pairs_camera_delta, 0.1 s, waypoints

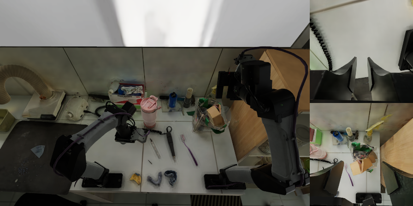R 298 -54 681, 2 -37 93, 100 0 -3, 87. L -161 201 898, 19 66 73, -22 75 -62, 24. Camera 956, -1 -57 -82

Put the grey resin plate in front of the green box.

R: position x=+0 y=+0 z=+0 | L: position x=-124 y=-7 z=-6 rotation rx=-3.4 ry=-27.3 rz=-28.7 grip=+5
